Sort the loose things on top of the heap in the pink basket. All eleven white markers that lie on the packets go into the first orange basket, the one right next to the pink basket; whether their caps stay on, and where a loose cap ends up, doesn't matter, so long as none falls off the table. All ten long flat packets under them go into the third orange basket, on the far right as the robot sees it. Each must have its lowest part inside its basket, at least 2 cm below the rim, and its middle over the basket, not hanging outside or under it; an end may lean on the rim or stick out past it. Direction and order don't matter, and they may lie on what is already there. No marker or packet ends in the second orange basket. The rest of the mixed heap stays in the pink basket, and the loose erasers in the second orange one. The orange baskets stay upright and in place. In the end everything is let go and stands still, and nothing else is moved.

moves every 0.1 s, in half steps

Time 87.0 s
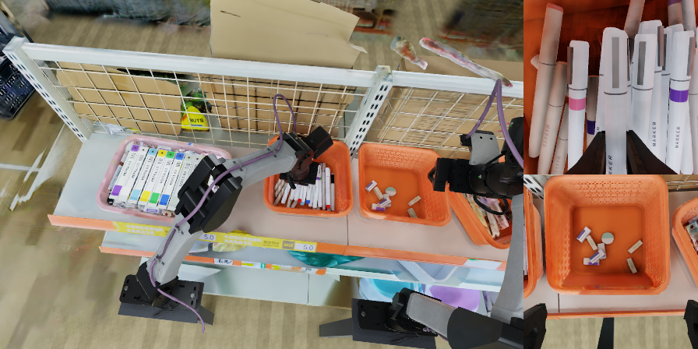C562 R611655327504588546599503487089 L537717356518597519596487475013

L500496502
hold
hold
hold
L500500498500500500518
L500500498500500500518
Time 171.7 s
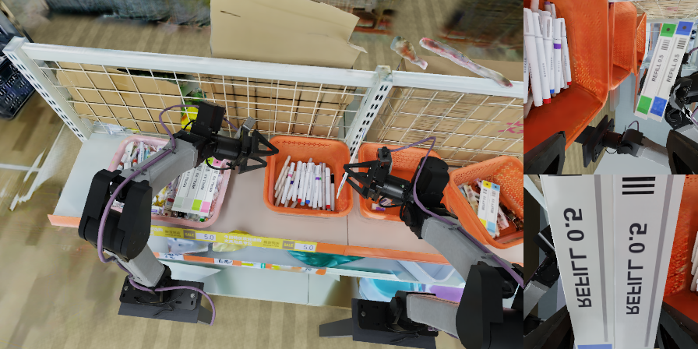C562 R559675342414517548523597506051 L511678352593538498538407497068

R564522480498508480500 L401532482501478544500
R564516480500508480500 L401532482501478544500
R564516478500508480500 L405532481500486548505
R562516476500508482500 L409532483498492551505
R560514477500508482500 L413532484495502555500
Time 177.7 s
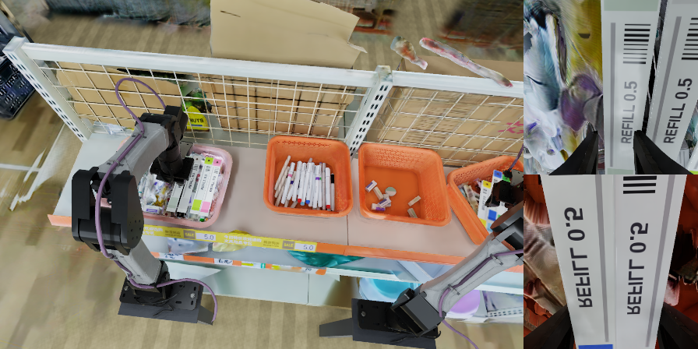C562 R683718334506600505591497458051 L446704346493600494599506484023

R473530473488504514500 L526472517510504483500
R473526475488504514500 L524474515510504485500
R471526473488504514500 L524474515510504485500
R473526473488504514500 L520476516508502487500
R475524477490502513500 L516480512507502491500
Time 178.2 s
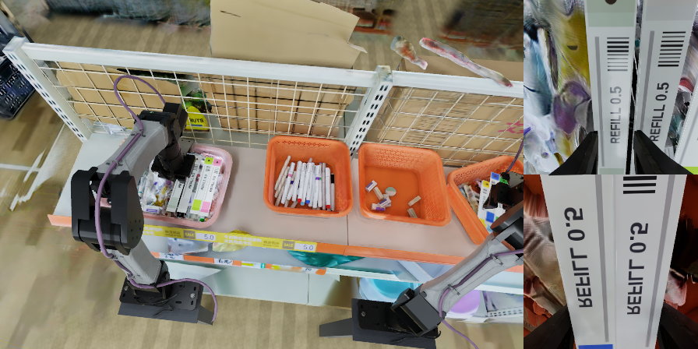C562 R681720333503600503591498458051 L448703348498600496599501483023

R482516482491502511500 L509486507505502493500
R486508488495502507500 L504490500
R493502493 L502494500
L500496498
R502496500
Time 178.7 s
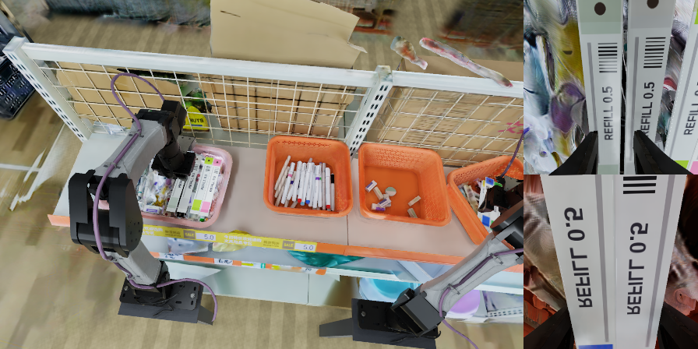C562 R679722331499600499590500457051 L449701348501600498598499482023

R502496502
R502496502
R502496502
R502496502
R502496502
R502496502
R502496502
R502496502
R502496502502500500517 L498506496500498502540
R502496502502500500517 L497510494500496502540
R502496502500500498512 L499510494500496500534
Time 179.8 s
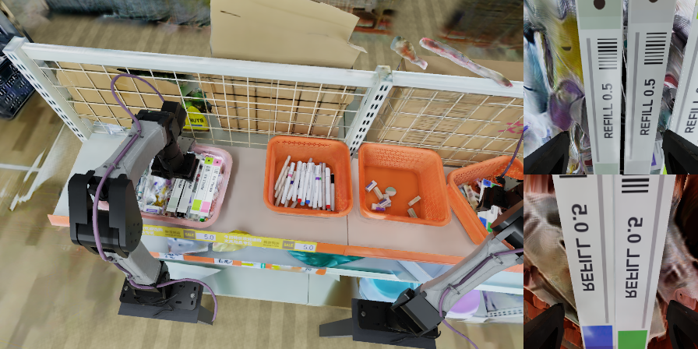C562 R679722331499600499590501457066 L449701347501600497598499482065

R502496502 L500508498502498500513
R502470502504500498500 L500516504502498500507
R502444502506500497500 L500524504
R502418504509500495500 L500532504
R505396505511500493500 L501534506
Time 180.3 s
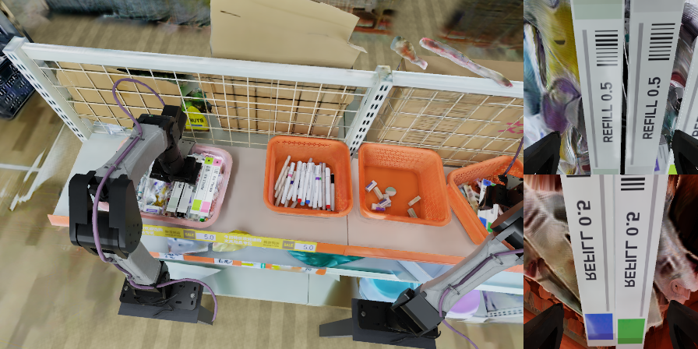C562 R679717331500600500590500457067 L449704346501600496598499482075

R502388504513500492500 L501526508
R500392502513500494500 L501522510
R496400498512500499500 L501516510
R494406497512500501500 L501516506
R492430497508498501500 L501514506
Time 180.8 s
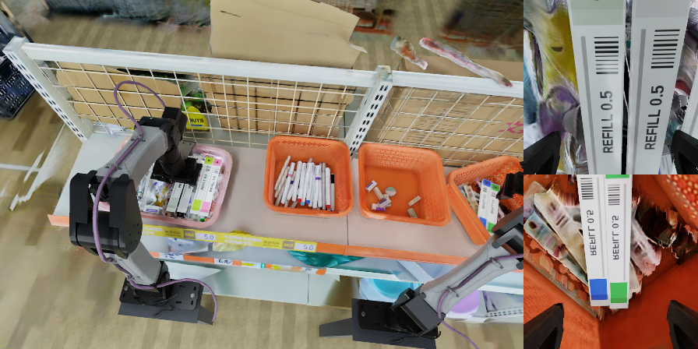C562 R681700332505600506590498456067 L449705347501600498598499482075

R488454497506498501500 L500514504
R488474497 L500514504
R492484501 L500512504
R494484503 L500512502
R494484503506498501500 L500510500498498500471
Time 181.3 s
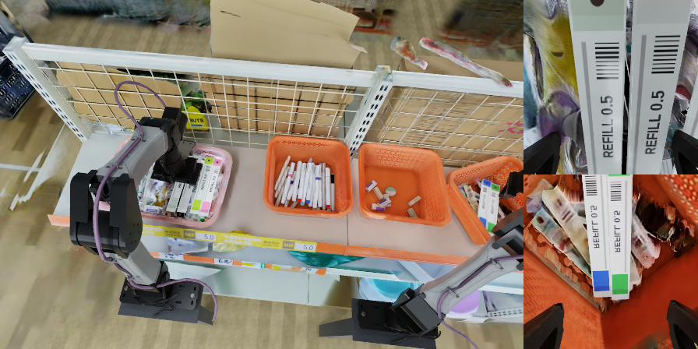C562 R680697331504600507590499456067 L449706348501600499598499483068

R496484502 L500508498498498500471
R498488502 L500506498498498500483
R500494502 L500506498498498500495
R502498500 L500506498498498500495
L500506498498500500495
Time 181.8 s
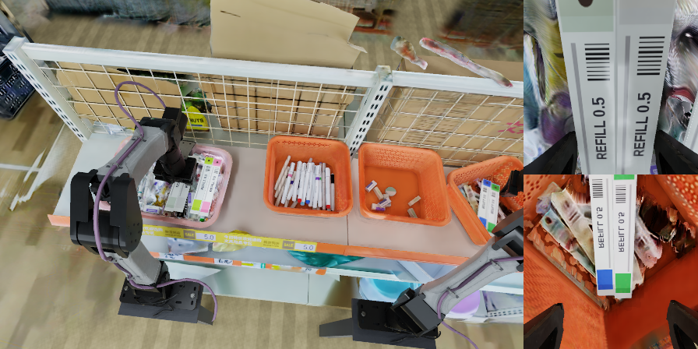C562 R679695332504600509590501457067 L449706348500600499599500483051

L500486498498500500505
L500472498
L500462498
L500454498
L500450500
L500452500
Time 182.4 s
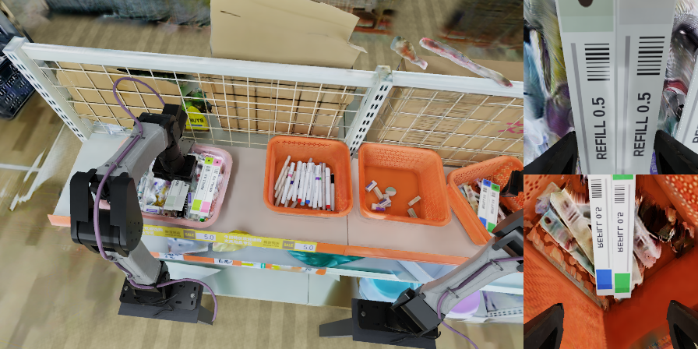C562 R679695332504600509590500457067 L449703348500600497599499484051

L500452500
L500454500
L500454500
L500454500
L500458500
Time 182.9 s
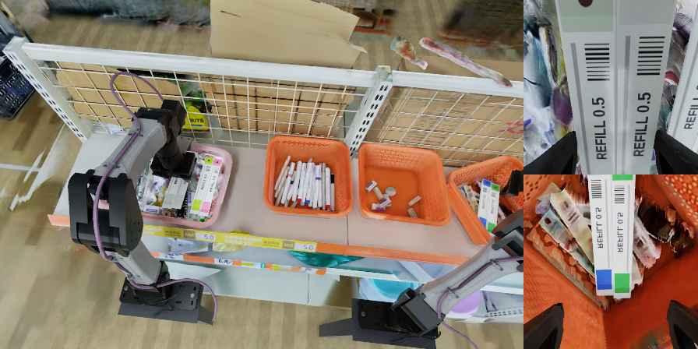C562 R679695332504600509590500457067 L449700347500600496599499484051

L500462500
L500468500
L500470502
L500470502506502499500
L500470504506502499500
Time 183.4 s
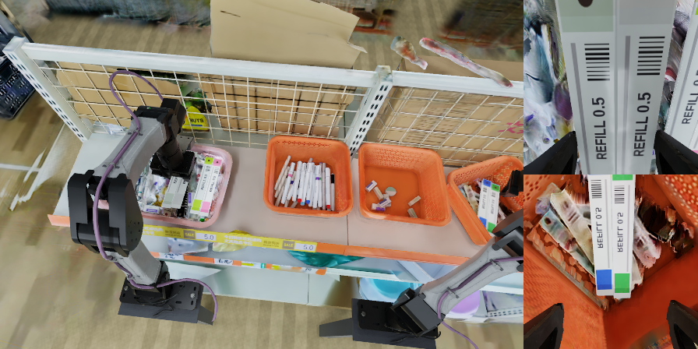C562 R679695332504600509590500457067 L449699347500600495599499484051

L500472504506502499500
L500478500
L500486498
L500494498
hold
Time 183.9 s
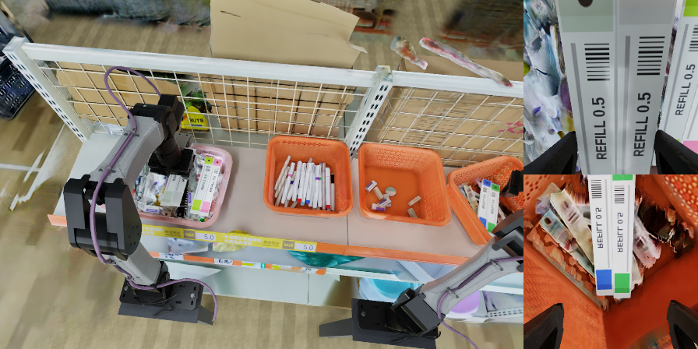C562 R679695332504600509590500457067 L449695347500600498599499484051

hold
hold
R472496503509498507515 L527494503500498486500
R444492505518496516515 L555488503502494469500
R416486508529496523508 L579482504503490455500
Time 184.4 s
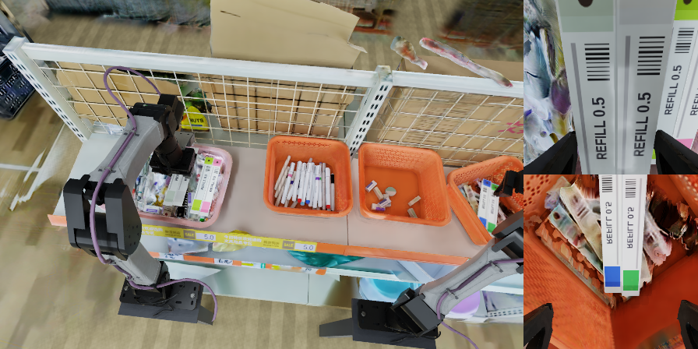C562 R675695331499599512590506457081 L452695347507600498599493485051

R407476513535494526500 L595478503502486447500
R406472520542494527500 L603474506503484441500
R406476523544494529500 L608472509505484439500
R404482524544494531500 L610474509504484437500
R402482524544494531500 L609476505502484437500
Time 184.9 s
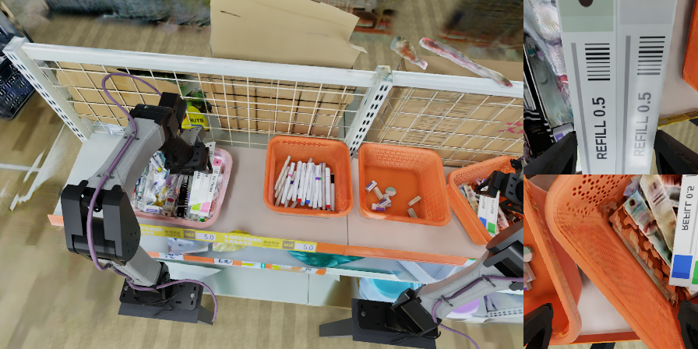C562 R656691331482593532588529463081 L468690347537593501593463492051

R404478524544494531500 L609478505500484437500
R402474526544492531500 L610476509502484437500
R402474526544492531500 L610472511502484435500
R400474524546492531500 L610470511502486435500
R398474524546492531500 L609466515504486435500
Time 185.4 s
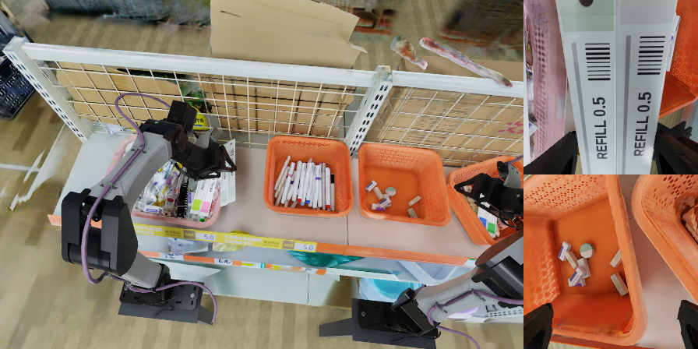C562 R639688332466579551582551474081 L485687347565576505576435500051

R396472525546492533500 L609464517504488435500
R398470526544494533500 L609462517502498437500
R398470524545494535500 L611458519501510441500
R398468524545494535500 L611458517499518444500
R400468522545494535500 L608470513493524446500
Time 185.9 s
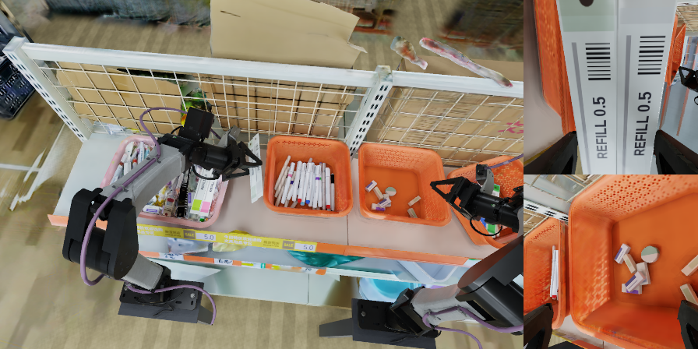C562 R619685334452559565572569491081 L504683348585552504552415501051

R402468522537492536500 L606476509492526449500
R404470520527488537500 L606472507494528448500
R405472518515484539500 L605466505498528448500
R405476514505482538500 L605460505500528448500
R402480508499482538500 L603458506500528448500
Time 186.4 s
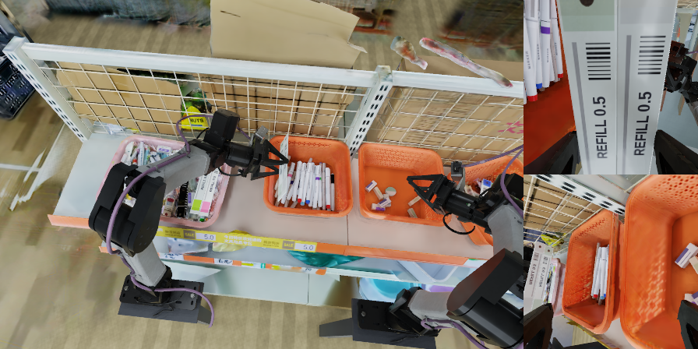C562 R601681337437542565557582503081 L523682348595529488530405502051

R400484504495480539500 L601458504500530448500
R400486502493480539500 L597454502500530448500
R402486504493480539500 L593452501502530449500
R404486504491480539500 L560452497505524461500
R406484503492480537500 L531456492511516473500
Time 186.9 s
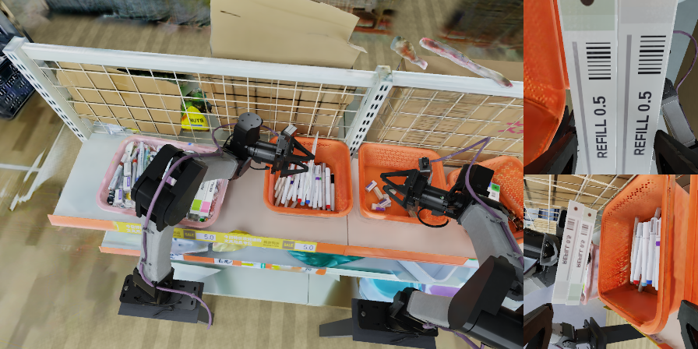C562 R582680337421532553539592503081 L539680349597505474507400506051

R406482505492480537500 L507462489512510480500
R406480505492480537500 L501474494510506487500
R406478507494480537500 L502486496507506491500
R408474507496480537500 L502494496507506493500
R410472509496480537500 L502498496505504495500
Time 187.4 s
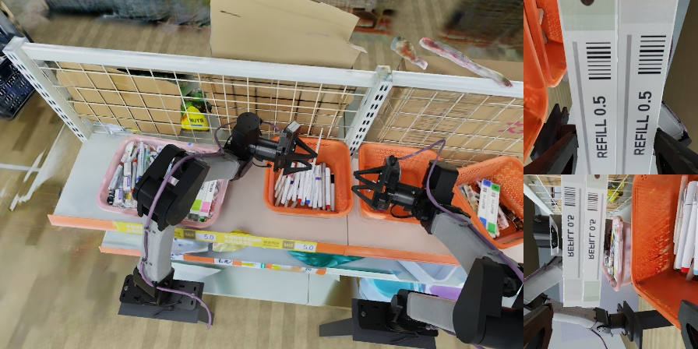C562 R563679338410518540519598498081 L540675348596501471501400503051

R411472511496478535500
R411472513498480532500 L502506500
R419468512501484528500 L502506500
R440470507507490521500 L502504500
R455472510510498513500
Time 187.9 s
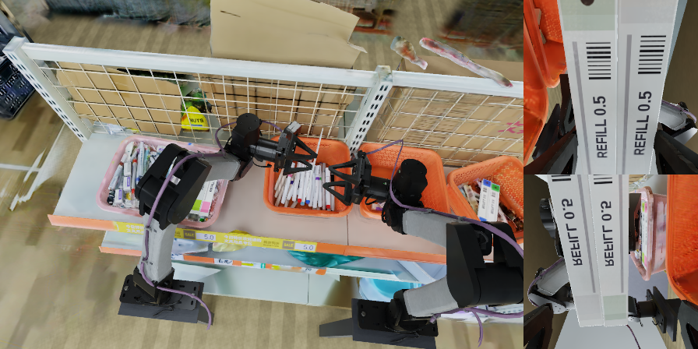C562 R546678340404505526503600493081 L540676348596500471500400502051

R461478511509504509500
R461486511509504505500
R467494514506506503500
R474494517506506501500
R482494516506506501500
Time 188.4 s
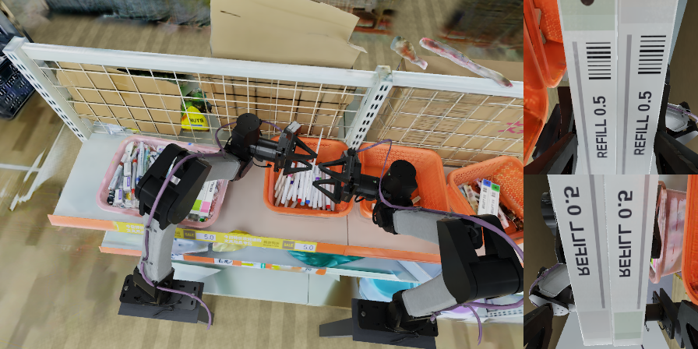C562 R540676340403502526501600494081 L540676348596500471500400502051

R484496514506506501500
R483502512504506502500
R481502512
R479500513
R485496512506504501500
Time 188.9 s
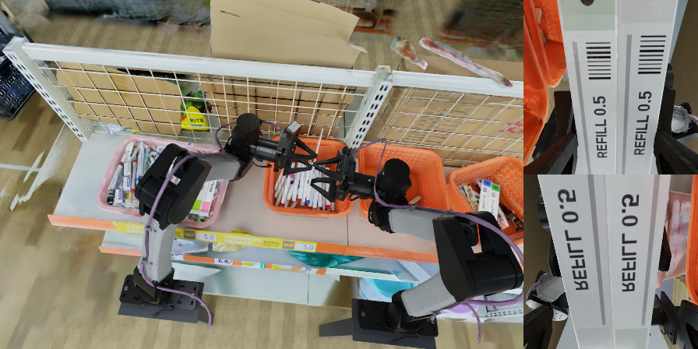C562 R537676341404502526501600494081 L540676348596500471501400502051

R491496509506504501500
R495498509506504501500
R497500506504504502500
R495500507
R497498504
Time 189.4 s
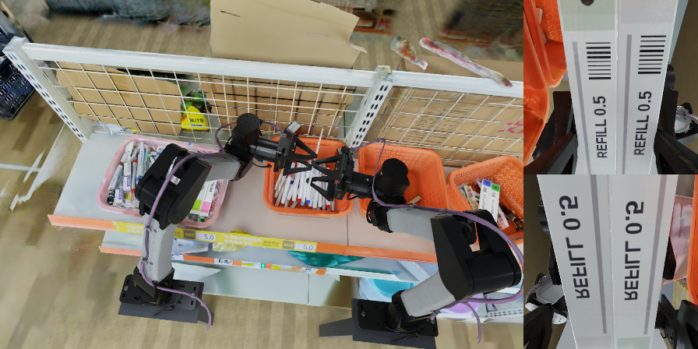C562 R536676342404502528501600495081 L540676348596500471501400502051

R498496502
hold
hold
hold
hold
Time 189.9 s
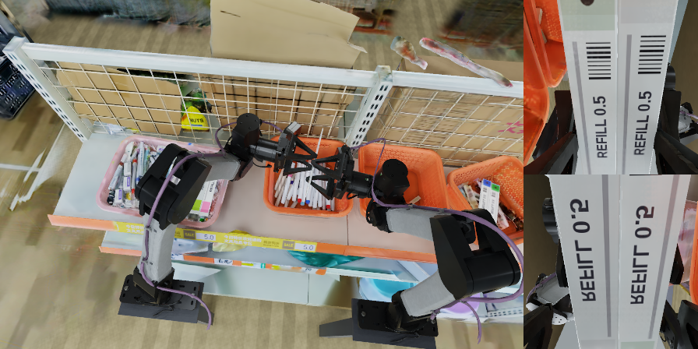C562 R536675343404501529500600497081 L540676348596500471501400502051

hold
hold
R500502500500498500463
R500502500500498500463
R500502500500498500480
R500500498500498500494
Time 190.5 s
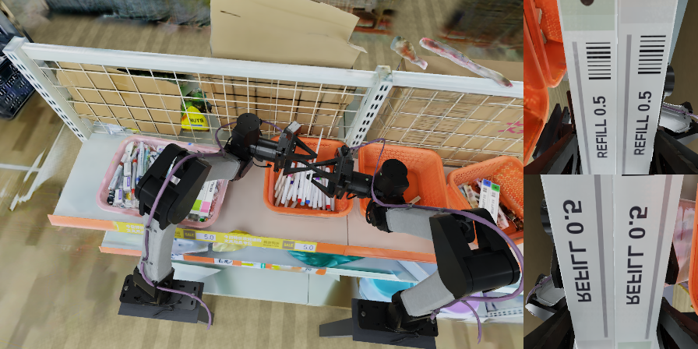C562 R536676343404501529500600496051 L540676348596500471501400502051

R500500500502500500494
R500500500502500500495
R500500500502500500505 L500500500500500500518
L500500500500500500518
L500500500500500500512
hold
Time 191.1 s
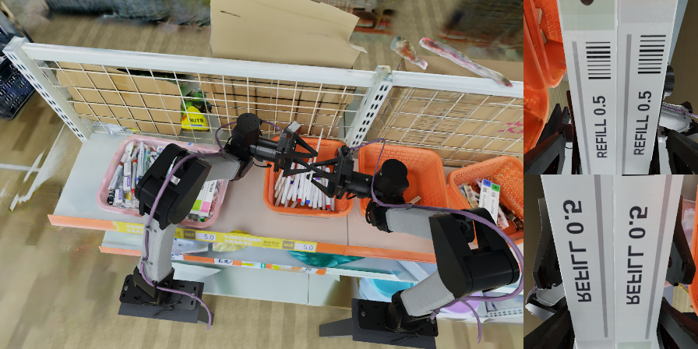C562 R536676343404501529500600496051 L540676348596500471501400502068

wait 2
R527500493503506492500 L488502501500496504500
R553502488506512483500 L478502505501494510500
R576502481507516477500 L468502506504490514500
R590506475507518473500 L461500507504488516500
R588524475503516471500 L457508507502486518500
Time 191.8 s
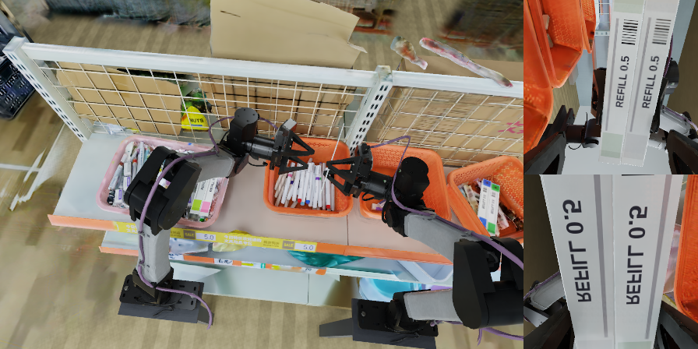C562 R547672343408507539510599506051 L537674349597505475505400499068

R585538473496514470500 L458520505501486522500
R585542473494514470500 L458526501499488524500
R583536474496512470500 L455528497499488524500
R584522476501512472500 L453524498499488522500
R582514476503512473500 L453522498501486522500
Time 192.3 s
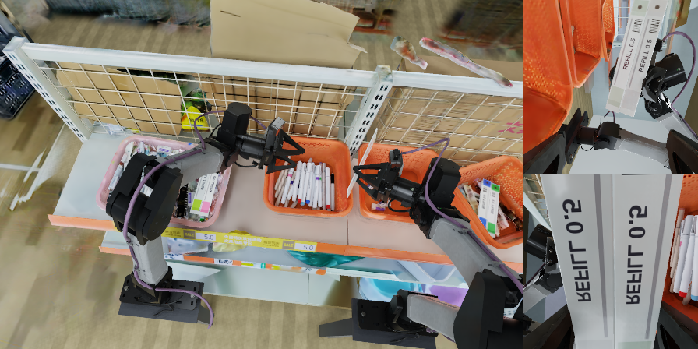C562 R567676342418523553530595505051 L530675351597517483517401498068

R579514472503510473500 L455522495501486522500
R579514470503510473500 L455524491499486522500
R577510472505510473500 L454526489499488522500
R577510472505512475500 L453526492499488522500
R577508472505512473500 L453526492499488522500
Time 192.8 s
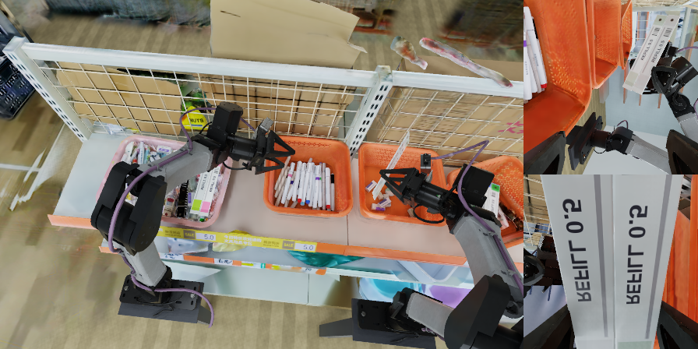C562 R585678340430533563547588505051 L523677351595529491528404497068

R580508476505514473500 L452526490499488522500
R580506478507514473500 L452526488499488522500
R580510480505514473500 L452524488499486522500
R578516480493510473500 L452524490499486522500
R580518480480508472500 L452524490499486522500
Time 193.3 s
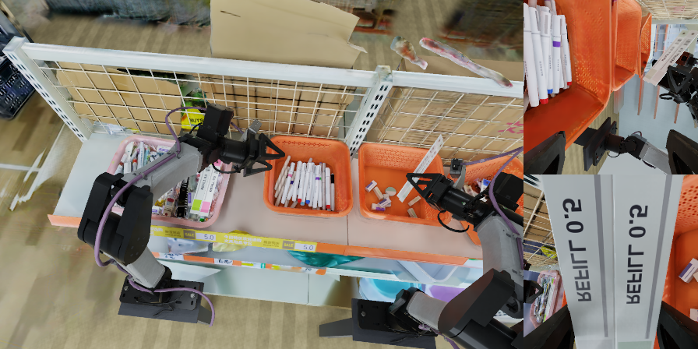C562 R603679339445542572563577503051 L516678350592540499540408497068

R578520480468504472500 L453526492499488522500
R575526473460502473500 L452528490499488522500
R573534467453502476500 L452528488499488522500
R572536461451504476500 L452526488499488522500
R572536459449504476500 L452524488499488522495
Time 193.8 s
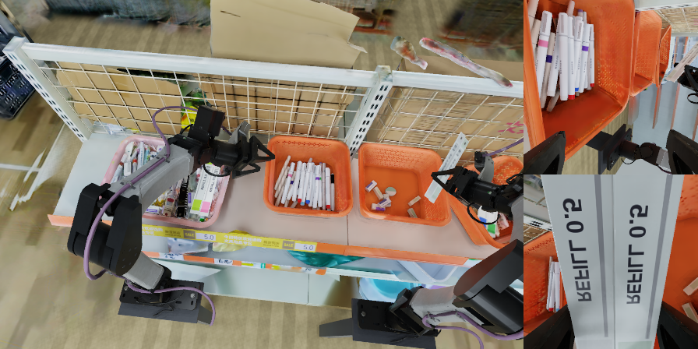C562 R622681340460565564578561487051 L509680350586550507550413498067

R572532459449504476500 L454524489497490525495
R574532461449506478500 L456528487495494525500
R574532459449508478500 L458528487495498525500
R575532457449508478500 L461520491497500525500
R575528457449508476500 L463510494499502524500
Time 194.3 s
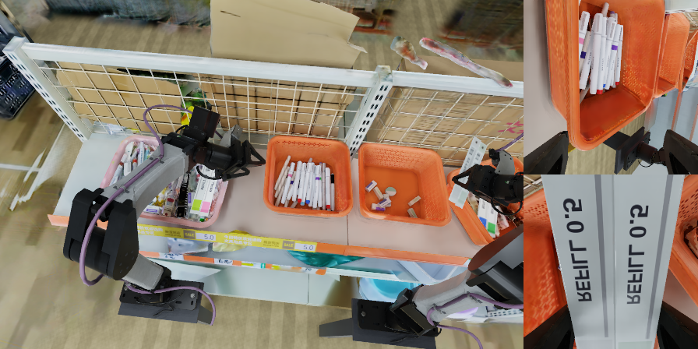C562 R640686339477586547588539471051 L503684349578561509562421500064

R578526458449508476500 L465508494499502524500
R577526456449510476500 L465514492497504525500
R577528454449510478500 L463520490495504525500
R577528452449510478500 L463522490493504527500
R579528452451510482500 L463524490493504527500
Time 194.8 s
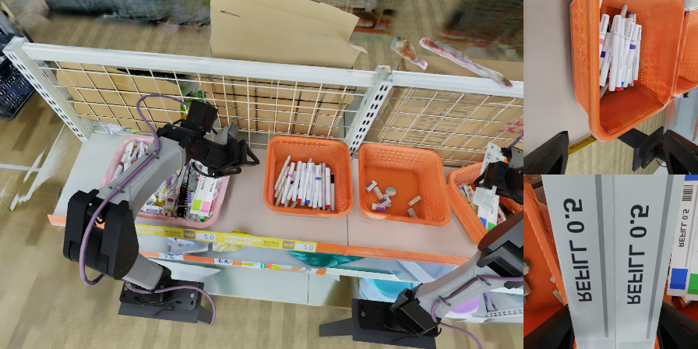C562 R658690338497597525591513461051 L498683349570571509571430497064

R579528452456510483500 L465528490491504527500
R575532451467508490500 L462528488491504527500
R571536451475506497500 L462528488489504527500
R563548456480504504500 L463526490491504527500
R556556463485502508500 L463526490491504527500
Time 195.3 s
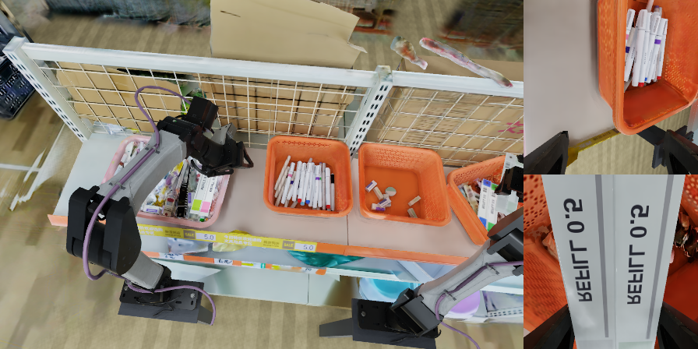C562 R676696334507599512590499457051 L493685348560580507580441494064

R531572470481500512500 L448532488490506537500
R511582474480500515500 L436536486490508548500
R498580480479500513500 L426538485489510556500
R494574481479500511500 L421540481487512560500
R490558481485502508500 L419542478487512562500
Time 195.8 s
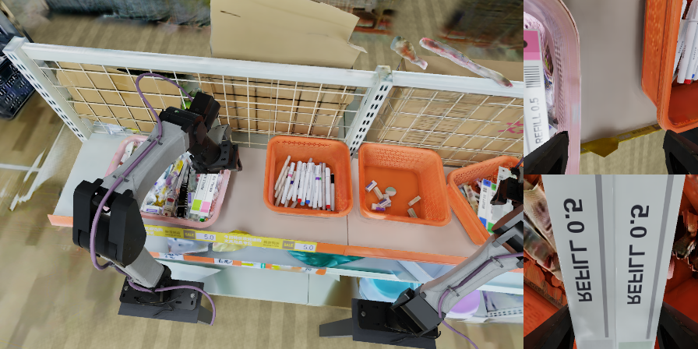C562 R681711332503600505590499457051 L483689349537593505593463490064

R486548482487502508500 L416540474488512564500
R479544480489502509500 L418540474488512564500
R480540482491502509500 L427538477489512560500
R477536481489502511500 L441532481490510548500
R477532481489502511500 L450530484490506533500
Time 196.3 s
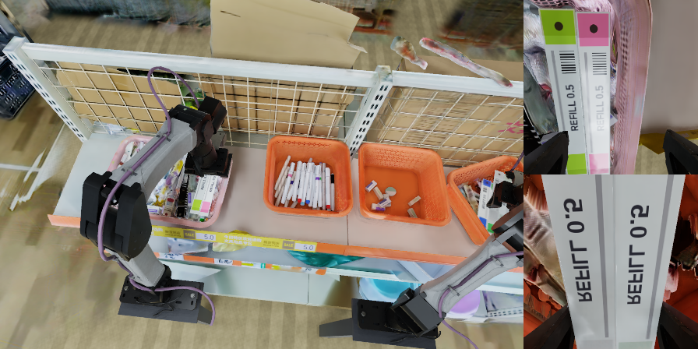C562 R682716332504600504590498457051 L473695348508600502598492484064

R477528481489502511500 L458530485491502521500
R476526481491502509500 L466532482490500515500
R475526479491502511500 L471536479489500511500
R473524479489502511500 L472534483491500509500
R477518481491502509500 L472530487491498507500
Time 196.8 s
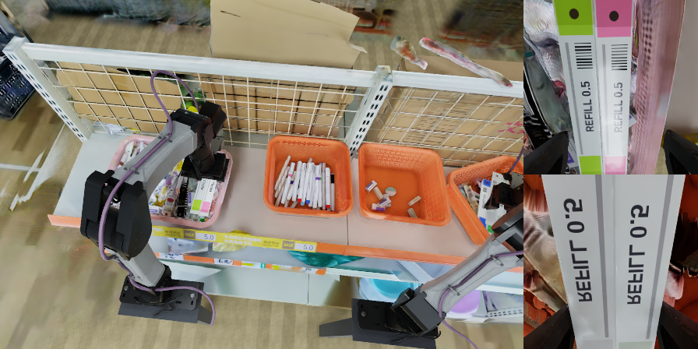C562 R682718332504600504590498457051 L470698346503600501598497483064

R477520481491502509500 L474528489493498505500
R475520479489502511500 L478524489493498505500
R475518479489502511500 L482522486493500505500
R475516479489502511500 L486516486493500505500
R475516479489502511500 L486514486493498505500
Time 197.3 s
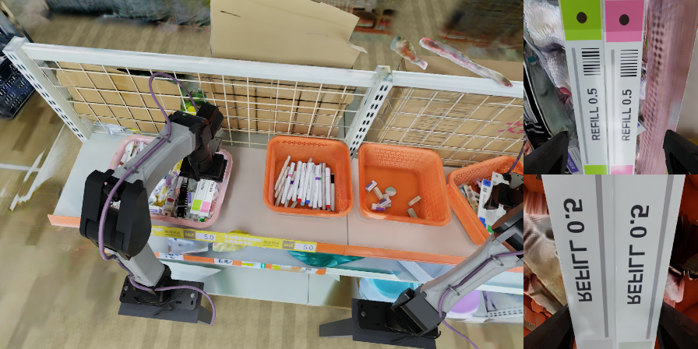C562 R682719333504600504590498457051 L468700347503600501598497482064

R475516479489502511500 L486514484493498505500
R475514479489502511500 L486514484491498505500
R476514481491502511500 L486510486493498505500
R478510485493502509500 L489506491495498505500
R485506490495500507500 L493506491495500505500
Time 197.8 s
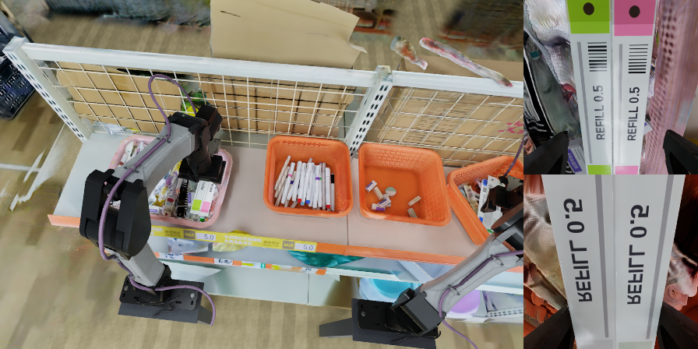C562 R679721330500600501590500457051 L467701346502600500599498483064

R493502495 L495504491
L497504492
L499504494
R502496504 L500504498
R502496504
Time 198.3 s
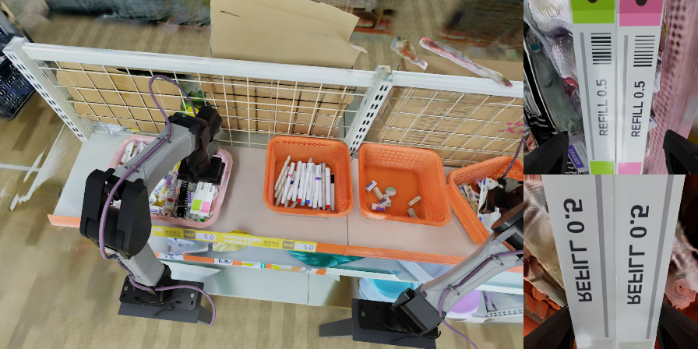C562 R678721330499600499590501457051 L466701345500600498599499483064

R502496504
R502496504
R504496503
R504496503
R504496503
R502498502
hold
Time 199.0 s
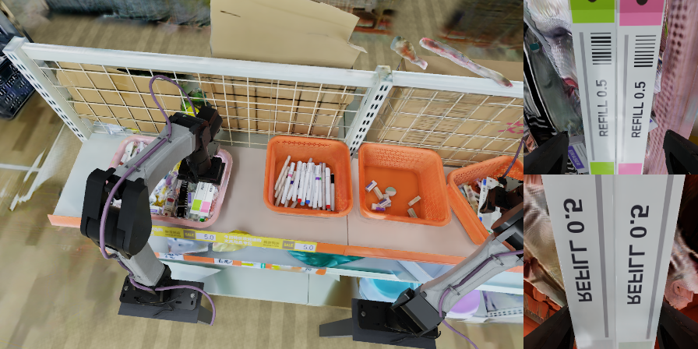C562 R679721330499600500590501457051 L466702345500600497599499483064

hold
hold
R500500500500500498517 L502512502
R500500500500500498517 L502524502
R500500500500500500512 L502532504
L503532506
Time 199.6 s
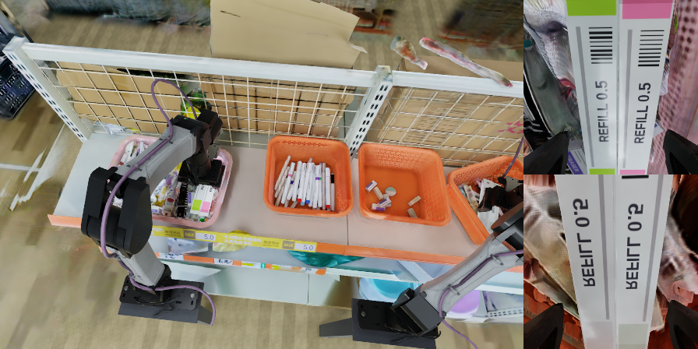C562 R679721330499600500590500457067 L466705344500600496599500483064

R502470500504500498500 L505522509
R500440500506500497500 L505514509
R500412500509500495500 L505508509
R504386502513500492500 L503506508
R504372500515500492500 L503506508
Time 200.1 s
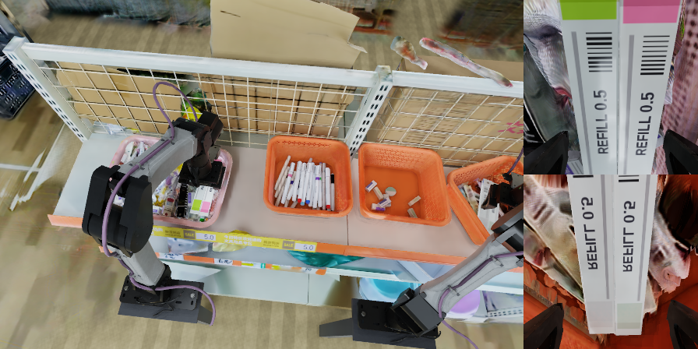C562 R679713331501600501590499457067 L466706345500600496599500483064

R500370500515500492500 L503506506
R494392497514500496500 L503506506
R491414493510500501500 L502504504
R491442491508500503500 L502504504502498498482
R493460493506500501500 L502504504502498498482
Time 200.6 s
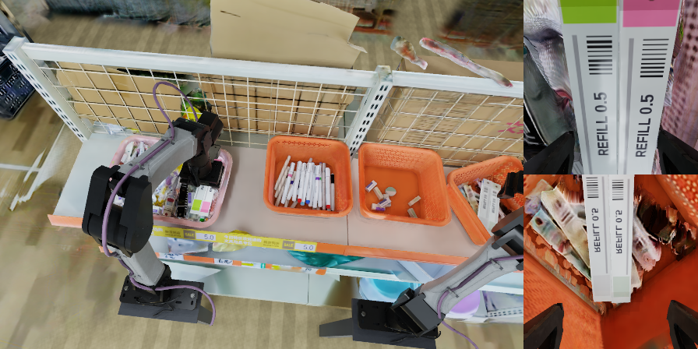C562 R680699332505600506590499457067 L466706345500600497599500483053

R493474493 L502504502500498498490
R495474495 L502504500500498498495
R498474496506500499500 L502504500500498498495
R498474496506500499500 L502504500500498498495
R498476496506500499500 L502484500500498498505
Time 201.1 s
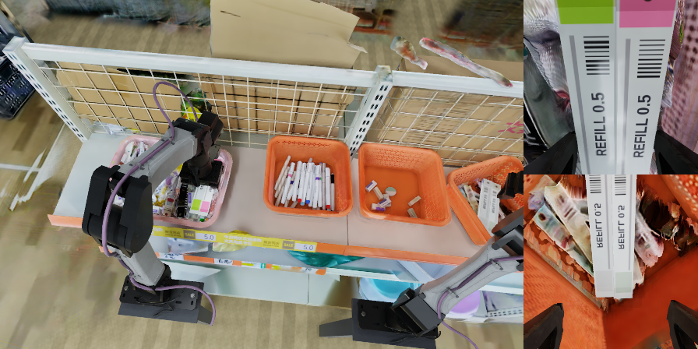C562 R679697331504600507590500457067 L466706345500600498599500483051

R500480498 L502470500
R500490500 L502460500
L502450502
L502448498
L499452492
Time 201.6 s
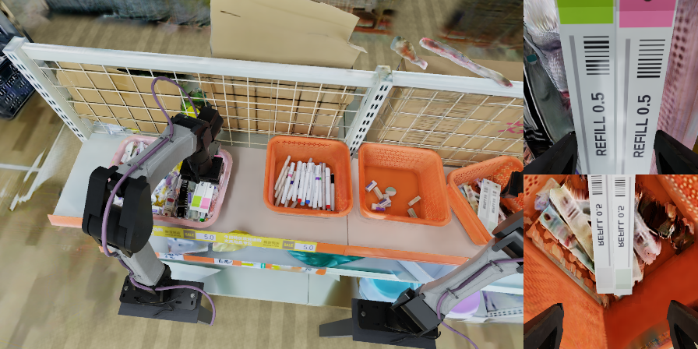C562 R679695331504600509590500457067 L467703347500600499599500483051

L499454490
L499454490
L499452492
L499452492
L499456492
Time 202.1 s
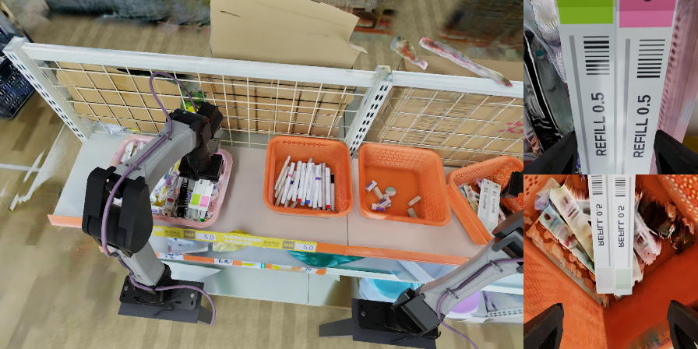C562 R679695331504600509590500457067 L467700347500600498599500483051

L499462490
L499468490
L499470490
L499470492
L499470492
